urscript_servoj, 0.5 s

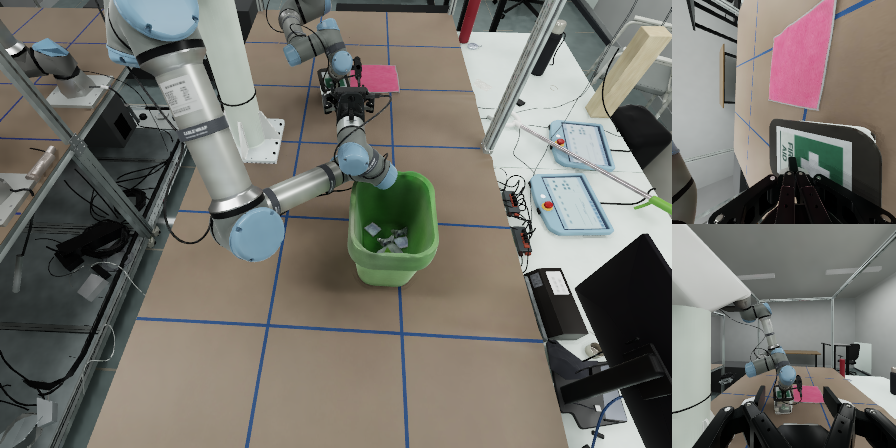R joints 52 -68 87 42 127 43, 406 -203 403, -8 100 0, 100 8 0, 88. L joints -25 -130 -100 -33 -97 -73, 332 313 114, -16 75 -64, 13 -63 -76, 0. Camera 425 -1125 1021, -4 57 -82, 100 5 -1
servoj([0.9013, -1.1815, 1.5262, 0.7290, 2.2129, 0.7527]) # right
rq_move(0) # right
servoj([-0.4427, -2.2742, -1.7472, -0.5762, -1.6973, -1.2775]) # left
rq_move(254) # left

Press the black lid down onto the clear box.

servoj([-0.4399, -2.2720, -1.7344, -0.5897, -1.6975, -1.2791]) # left
rq_move(255) # left
